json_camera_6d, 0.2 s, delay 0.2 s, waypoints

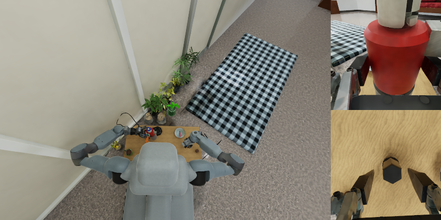R 220 370 1416, -13 47 87, -48 -80 36, 56. L -123 206 1224, 99 8 13, -1 90 -44, 68. Camera 1557, 2 -42 -91
{"right": {"position": [0.220, 0.370, 1.416], "rotation": [-0.871, 0.369, -0.325, -0.475, -0.801, 0.364], "gripper": 0.056}, "left": {"position": [-0.123, 0.206, 1.224], "rotation": [0.151, -0.438, -0.886, -0.010, 0.896, -0.445], "gripper": 0.068}}

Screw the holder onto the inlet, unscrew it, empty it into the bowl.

{"right": {"position": [0.237, 0.350, 1.366], "rotation": [-0.869, 0.371, -0.328, -0.479, -0.799, 0.365], "gripper": 0.049}, "left": {"position": [-0.123, 0.206, 1.224], "rotation": [0.151, -0.440, -0.885, -0.011, 0.895, -0.447], "gripper": 0.027}}
